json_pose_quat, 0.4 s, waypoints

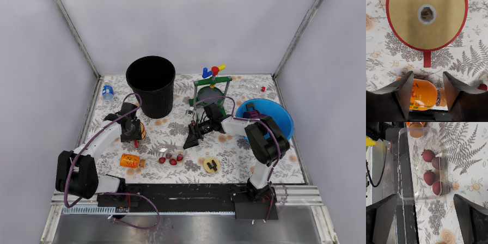R 220 0 99, -23 90 -36, 64 -14 -75, 87. L 244 259 87, 33 5 -94, 14 -99 -1, 45. Camera -177 8 961, 51 1 -86, 1 -100 -1
{"right": {"position": [0.220, 0.000, 0.099], "rotation": [0.556, -0.746, -0.351, -0.107], "gripper": 0.087}, "left": {"position": [0.244, 0.259, 0.087], "rotation": [0.015, -0.983, -0.068, -0.168], "gripper": 0.045}}

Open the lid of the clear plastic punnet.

{"right": {"position": [0.195, -0.028, 0.102], "rotation": [0.466, -0.734, -0.452, -0.197], "gripper": 0.070}, "left": {"position": [0.243, 0.259, 0.087], "rotation": [0.014, -0.984, -0.066, -0.167]}}
